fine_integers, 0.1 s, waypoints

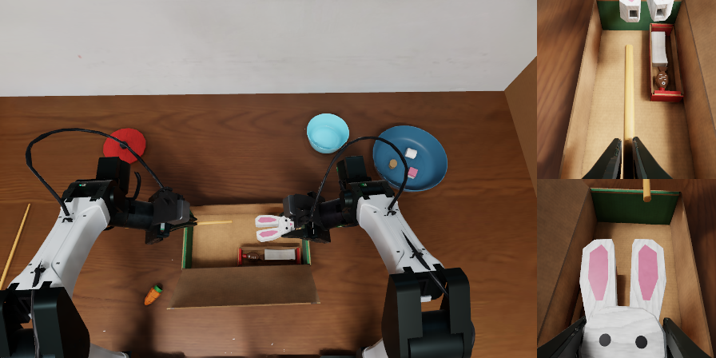R 305 -85 130, -3 83 -56, 100 4 1, 43. L 312 127 144, 4 -79 -61, -100 -4 -1, 7. Camera 78 -32 896, 41 -2 -91, -2 -100 1
30501,-8479,12998,-15911,-16665,-8508,4349,31195,12676,14355,17075,-16552,8569,664

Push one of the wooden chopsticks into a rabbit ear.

30446,-8509,12986,-15898,-16608,-8545,0,30805,11060,14164,16959,-16507,8286,0
